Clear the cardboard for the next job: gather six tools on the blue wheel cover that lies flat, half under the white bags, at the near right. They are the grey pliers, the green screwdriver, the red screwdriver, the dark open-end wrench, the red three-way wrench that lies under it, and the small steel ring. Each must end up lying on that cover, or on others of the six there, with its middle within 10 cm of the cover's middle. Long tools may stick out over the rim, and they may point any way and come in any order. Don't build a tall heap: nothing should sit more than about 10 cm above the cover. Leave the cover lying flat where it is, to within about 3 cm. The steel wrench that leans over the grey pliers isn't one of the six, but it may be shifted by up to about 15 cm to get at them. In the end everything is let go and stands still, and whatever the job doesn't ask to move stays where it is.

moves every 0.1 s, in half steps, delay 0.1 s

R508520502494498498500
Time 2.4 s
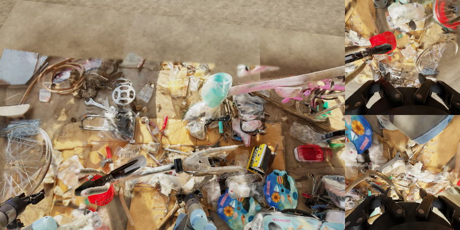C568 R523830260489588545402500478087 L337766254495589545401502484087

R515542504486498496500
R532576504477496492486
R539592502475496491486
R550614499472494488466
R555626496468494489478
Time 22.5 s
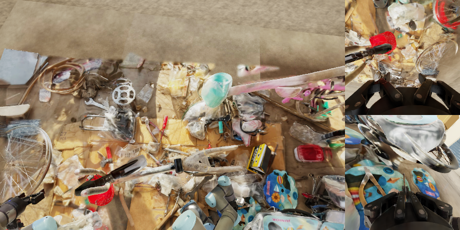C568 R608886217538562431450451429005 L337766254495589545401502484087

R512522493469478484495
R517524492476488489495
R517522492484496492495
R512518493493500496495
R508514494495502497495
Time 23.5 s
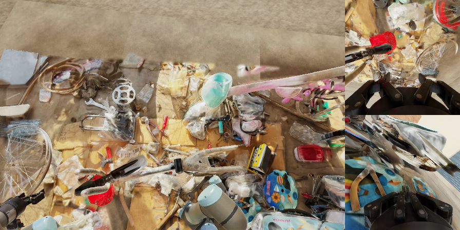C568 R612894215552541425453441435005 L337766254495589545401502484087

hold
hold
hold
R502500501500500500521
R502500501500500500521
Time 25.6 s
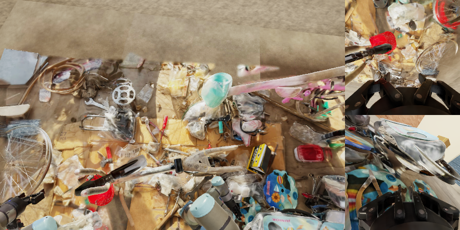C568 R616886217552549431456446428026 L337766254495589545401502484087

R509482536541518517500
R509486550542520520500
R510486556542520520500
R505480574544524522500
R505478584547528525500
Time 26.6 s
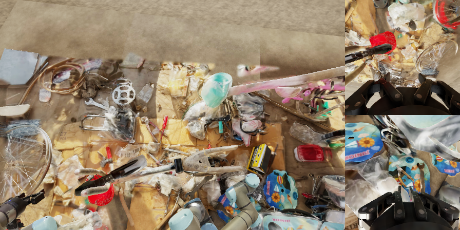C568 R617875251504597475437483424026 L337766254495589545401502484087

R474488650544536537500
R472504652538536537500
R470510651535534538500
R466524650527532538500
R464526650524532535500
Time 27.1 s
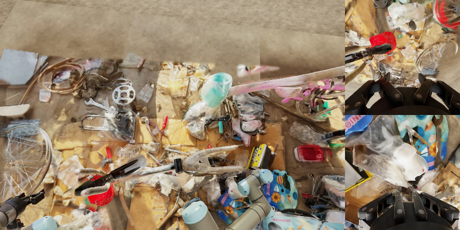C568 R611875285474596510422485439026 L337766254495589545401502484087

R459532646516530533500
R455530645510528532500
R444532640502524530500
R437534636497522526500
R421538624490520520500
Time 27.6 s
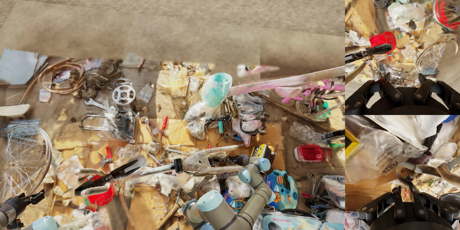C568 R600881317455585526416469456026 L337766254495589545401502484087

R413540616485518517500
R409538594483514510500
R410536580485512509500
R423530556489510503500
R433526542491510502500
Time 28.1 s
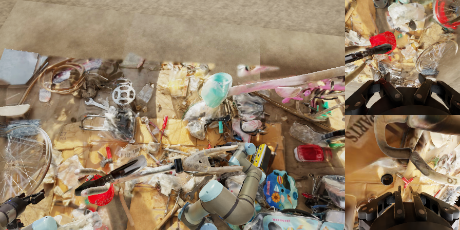C568 R582889340450583523415457471026 L337766254495589545401502484087

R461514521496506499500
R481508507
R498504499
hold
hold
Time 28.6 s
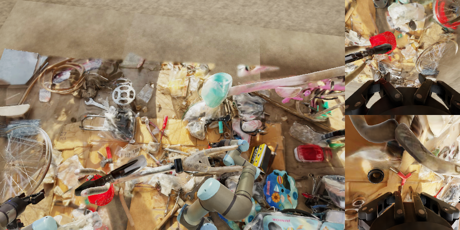C568 R575892344450584523414456475026 L337766254495589545401502484087

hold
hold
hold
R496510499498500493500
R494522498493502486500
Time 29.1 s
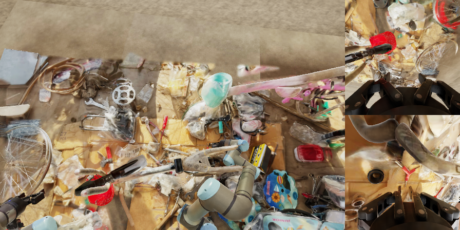C568 R575892344451584523414456475026 L337766254495589545401502484087

R492532498493504481500
R492534500493506481500
R492528500494506484500
R494522500495504486500
R496514499498504491500
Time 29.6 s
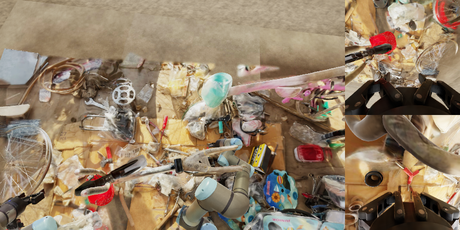C568 R574898344463591520408467480026 L337766254495589545401502484087

R496512499498502491500
R496508499
R498504499
R500502500500500500474
R500504500499500502474
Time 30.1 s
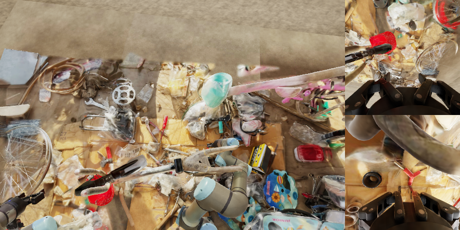C568 R573900344468593520406471481026 L337766254495589545401502484087

R500502500500500500474
R501502498500500500489
hold
hold
hold
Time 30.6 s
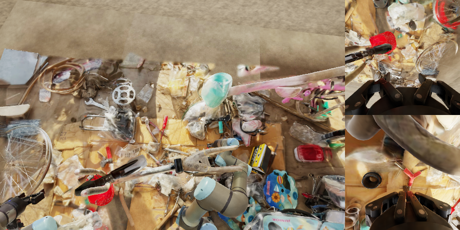C568 R573900344467593520406471481000 L337766254495589545401502484087

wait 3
R501490498500500508514
R503480495500498516508
R501472488498500522526
R498472485495504519514
R489482478488510513517
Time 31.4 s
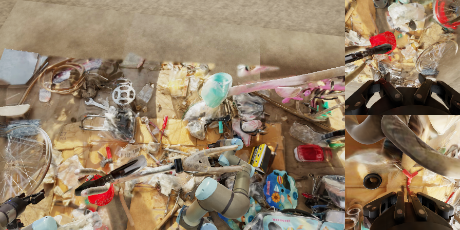C568 R573897342459589519409462481015 L337766254495589545401502484087

R486492476484512506505
R485506479485512496500
R483514485487510488500
R487518494493506488500
R490518497497504489500
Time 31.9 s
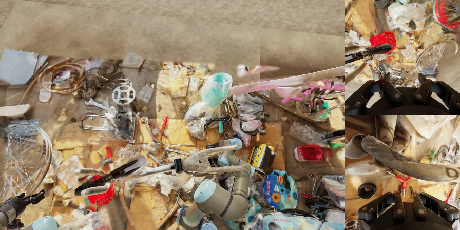C568 R570897338460591513408461493026 L337766254495589545401502484087

R494516500500502494500
R492516500
R494512498
R496508499
R498506499
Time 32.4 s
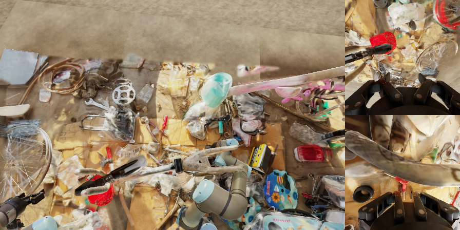C568 R569900338464592513407464494026 L337766254495589545401502484087

R498504499
hold
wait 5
R500502500498500499474
R500504500498500499474
R500504500500500500474
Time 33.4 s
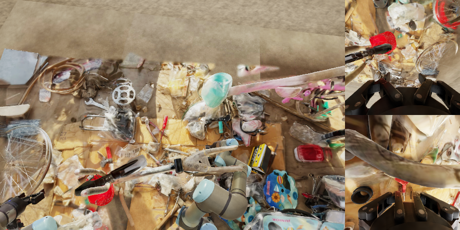C568 R569900338464592513407464495019 L337766254495589545401502484087

R501502502500500500488
R500500500500500500488
R500500500501500498488
R500500500
hold
hold
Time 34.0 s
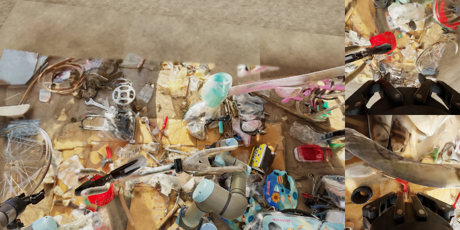C568 R569901338465593512406465495012 L337766254495589545401502484087

hold
R504488499502498509490
R509476498502498517490
R526458503505500528490
R542446507506504533490
R574430511514518533490
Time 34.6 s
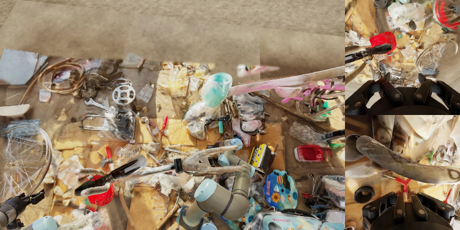C568 R571896338454588513411454494012 L337766254495589545401502484087

R594420513517528529490
R613414497519536524490
R617414479517536521490
R608424438515528514490
R591436406510520509490
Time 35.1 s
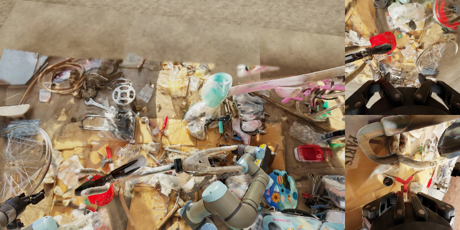C568 R593879336442574535423437506012 L337766254495589545401502484087

R560454375501504498490
R541466362494496490490
R519480350490484485490
R510488347486482484490
R499496347484478483490
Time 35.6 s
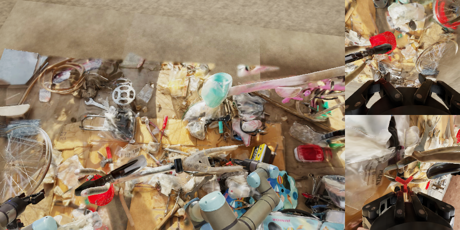C568 R604871307445576533421440507012 L337766254495589545401502484087

R493500347479476484490
R487506347479474484490
R484510349477472486490
R482518348479472486490
R482524348476472488490
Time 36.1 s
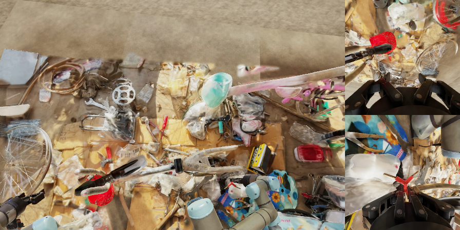C568 R602872273450586509413450499012 L337766254495589545401502484087

R486534351476472488490
R489542354474472487490
R506558377479476486490
R515570398481482487490
R525574445490492489490
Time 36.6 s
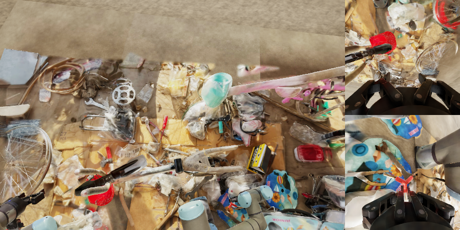C568 R600882241460590483410458489012 L337766254495589545401502484087

R526570474496500491490
R521554499503504497490
R511540505
R504524507504504501490
R503518505
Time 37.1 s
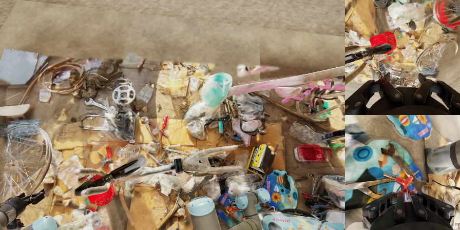C568 R604895237464591481408462489012 L337766254495589545401502484087

R501508502
R502504501
hold
hold
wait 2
R502500501500500500514
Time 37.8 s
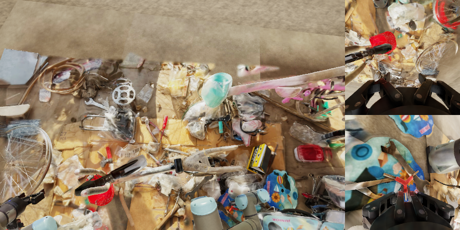C568 R604897237464592482408462489012 L337766254495589545401502484087

R500500500500500500513
R500500500500500500513
R500500500500500500506
hold
hold
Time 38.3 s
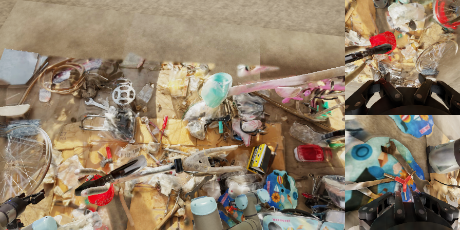C568 R604897237464592482408462489025 L337766254495589545401502484087

R508480502501498498500
R517462505500496494500
R525432515506480491500
R523420521512468493500
R522414543524452494500
R519422561528446495500
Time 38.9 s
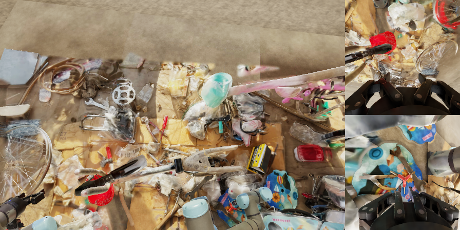C568 R608885240470594483409467475025 L337766254495589545401502484087

R515440583535440495500
R511454590534438497500
R509472598538440498500
R510480602536440497500
R509490608538440496500
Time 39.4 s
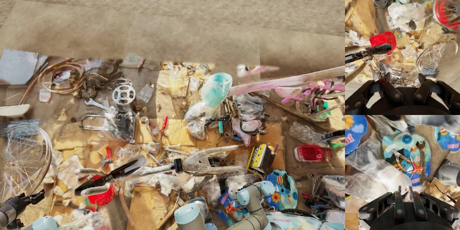C568 R612873259478598497430482430025 L337766254495589545401502484087

R506494609536440495500
R506502611536440495493
R506506611535440495493
R503512613535438493493
R501514612535438493500
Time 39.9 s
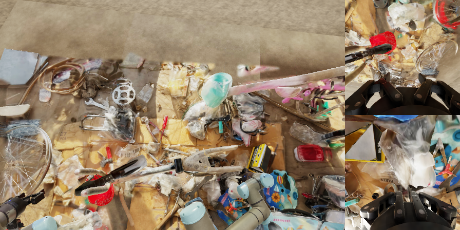C568 R613873283479597515470508405018 L337766254495589545401502484087

R499520612534440490500
R499520612534440490500
R495524612533440486500
R493524612531438485500
R489526611530438481500
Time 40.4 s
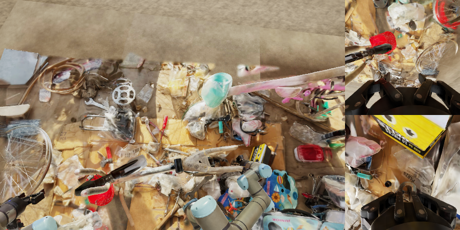C568 R613878309476592530518534408018 L337766254495589545401502484087

R489522611528438481500
R485520610527438478500
R483518609523440475500
R479518604524440471500
R475516603523442467500
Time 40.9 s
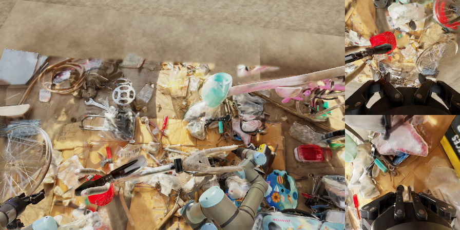C568 R610882333475590537564544437018 L337766254495589545401502484087

R474514597522444464500
R473512594520446462500
R477508579520454462500
R478504567518460463500
R485500548515472469500
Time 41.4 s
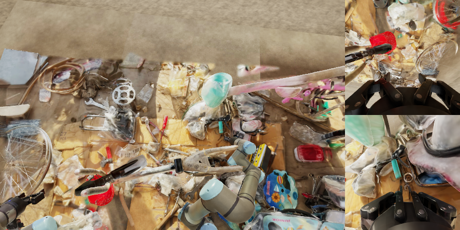C568 R605885354484588544593528476018 L337766254495589545401502484087

R486500536510478472500
R495498519507488483500
R494502507502494494500
R498504499
R498504499
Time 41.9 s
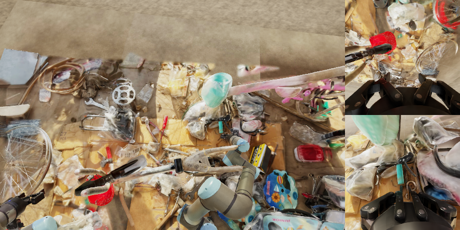C568 R603884360492587548598515490018 L337766254495589545401502484087

hold
hold
R506520508502506492500
R510540517502510486500
R510556523504512478500
R508556523506512477500
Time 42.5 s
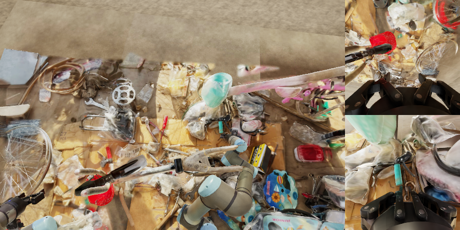C568 R604889362498587549599510486018 L337766254495589545401502484087

R506544518508510479500
R501532513506508485500
R498518508503504490500
R499514504502504494500
R500508500
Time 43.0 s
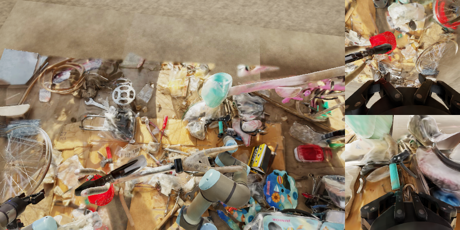C568 R605896366513584553598498480018 L337766254495589545401502484087

R501506498
R501504496498500499482
R501504496498500499482
R501504496498500499482
R500500500500500500493
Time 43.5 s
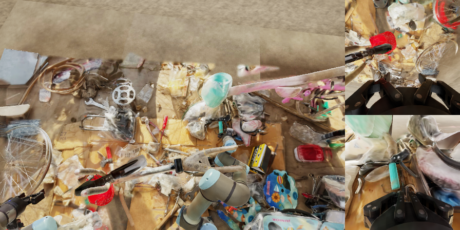C568 R606897366514584552598497479007 L337766254495589545401502484087

R500500500500500500493
R500500500500500500493
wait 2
R495488497498498508493
R491476494498496516493
R486450484495490528493
R483430479495486534493
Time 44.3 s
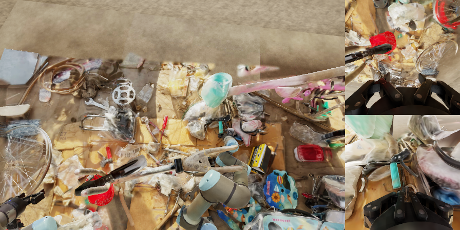C568 R604895364507586551598503481007 L337766254495589545401502484087

R489428447494482540493
R498440423493482542493
R520456385494484531493
R533462370496488522493
R536464356498494508493
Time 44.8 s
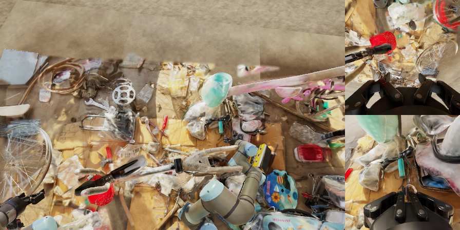C568 R604882348477586545595530492007 L337766254495589545401502484087

R532462355
R523462353495500495493
R521462350494502490493
R515462351491502485493
R513464348493504481493
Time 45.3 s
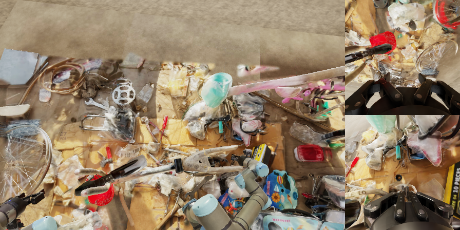C568 R611875315477588542596529492007 L337766254495589545401502484087

R511470350489506478493
R510472347487506478493
R508482347485508477493
R506488346486508476493
R504504346484508475493
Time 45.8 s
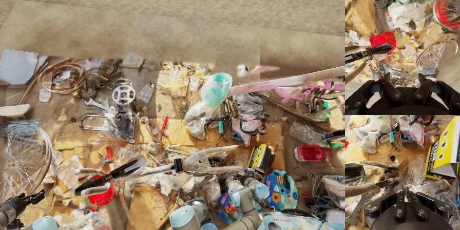C568 R613869280494594534598512486007 L337766254495589545401502484087

R504510346482508474493
R498534351480508476493
R497548356480508476493
R493574386484506481493
R494586414490504485493
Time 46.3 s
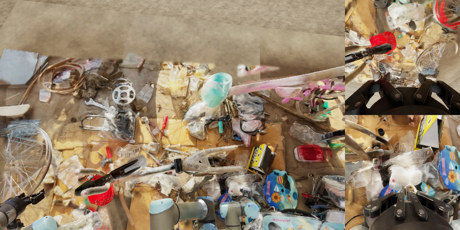C568 R613875247514597520597490480007 L337766254495589545401502484087

R493588457494502490493
R497578479498500493493
R499552498
R500536500
R499518502
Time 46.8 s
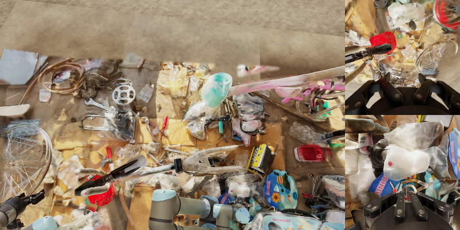C568 R612892238520597517596483479007 L337766254495589545401502484087

R499518502
R499508502
R499504502
hold
hold
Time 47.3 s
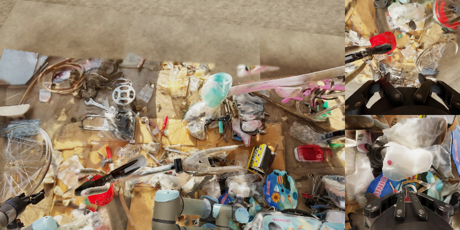C568 R612894239520597517596484479007 L337766254495589545401502484087

R500500500500500500514
R500500500500500500513
R500500500500500500513
R500500500500500500505
hold
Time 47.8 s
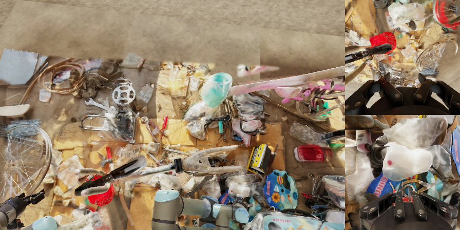C568 R612894239520597517596484479020 L337766254495589545401502484087

hold
R498486499
R496472499
R485458502491488495500
R474456505481478493500
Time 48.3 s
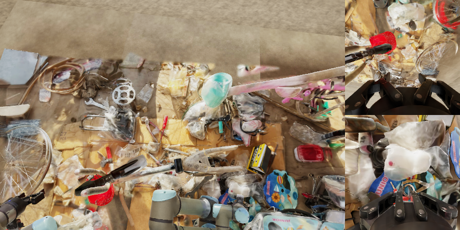C568 R612891239520597516597484480020 L337766254495589545401502484087

R455464515470460488500
R447472521467454485500
R439484527465444482508
R438486529466444481508
R436494531468442481508
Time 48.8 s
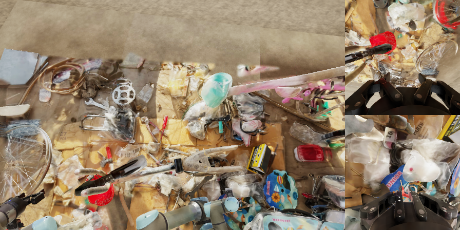C568 R601885243527596502595473517024 L337766254495589545401502484087

R434498532470442480500
R431500533474440481507
R429500535477438479507
R429502533478438480507
R429504533479438478500
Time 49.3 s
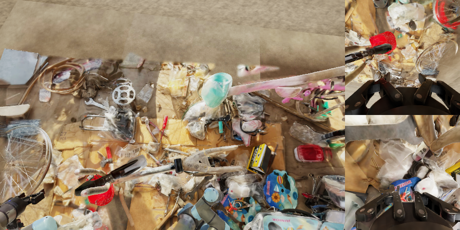C568 R586884250543590498570468563035 L337766254495589545401502484087

R427504532481440476508
R427504532482438474508
R425504532486438476508
R425504532486436476500
R425504534488438476508
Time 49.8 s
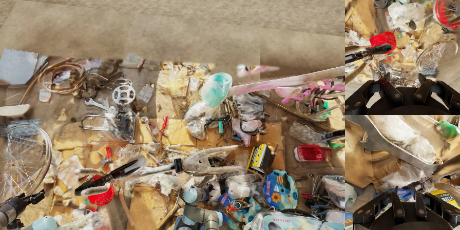C568 R569884258557581511525469592043 L337766254495589545401502484087

R428502537488436474508
R430500546490438475508
R430496552490438475500
R431496571490440475500
R432496583489438472500
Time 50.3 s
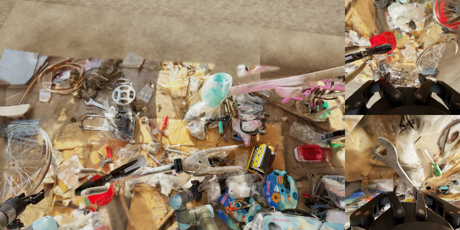C568 R553884268561571535473477594051 L337766254495589545401502484087

R438508608487440472500
R443516619487444472500
R462530620487454478500
R475538609489460480500
R493538587489470487500
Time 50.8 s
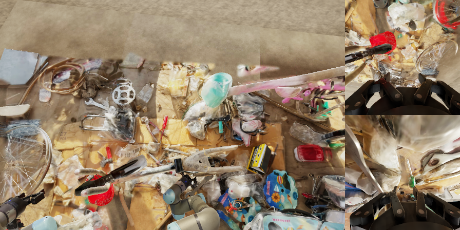C568 R540887292555563554433495574051 L337766254495589545401502484087

R499532572491476487500
R504516538495488495500
R502508517
hold
hold
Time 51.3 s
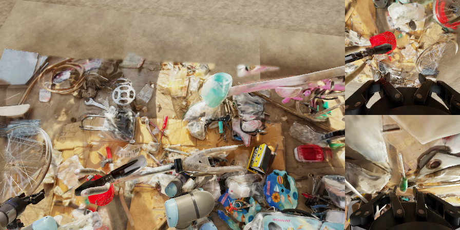C568 R540892304552563558424503565051 L337766254495589545401502484087

hold
R515508514502502501500
R527518530502504501500
R542532544
R543538547500504500500
R540534537
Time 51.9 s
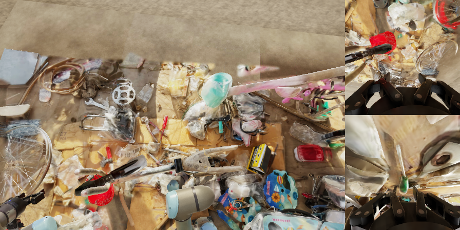C568 R545895309553562558425502566051 L337766254495589545401502484087

R528528528498502501500
R517516515
R510510509
R503504503
hold
